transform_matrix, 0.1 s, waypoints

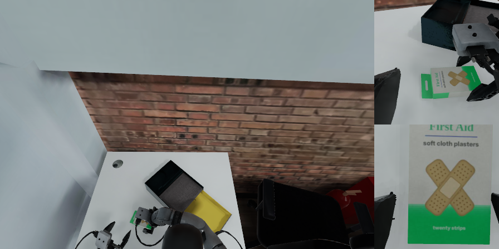R 222 193 23, 11 45 -89, 97 -23 0, 79. L 157 281 151, 89 -36 -27, -36 -93 6, 80. Camera -55 10 1051, 68 1 -73, 4 -100 2
right matrix: 0.203 0.973 0.105 0.222 0.861 -0.229 0.453 0.193 0.465 -0.002 -0.885 0.023; gripper: 0.079
left matrix: 0.274 -0.361 0.891 0.157 -0.048 -0.931 -0.362 0.281 0.960 0.057 -0.272 0.151; gripper: 0.080

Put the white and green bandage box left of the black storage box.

right matrix: 0.200 0.974 0.106 0.220 0.861 -0.226 0.456 0.182 0.468 0.000 -0.884 0.076; gripper: 0.080
left matrix: 0.274 -0.361 0.891 0.157 -0.048 -0.931 -0.363 0.281 0.960 0.056 -0.273 0.151
